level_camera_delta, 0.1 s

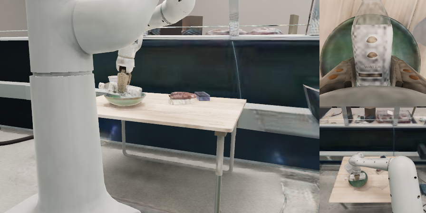R -183 194 1274, -19 98 4, 12 -2 99, 64. Camera 268, 0 21 98, 100 0 0

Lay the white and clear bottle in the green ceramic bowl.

R498505502500500500459
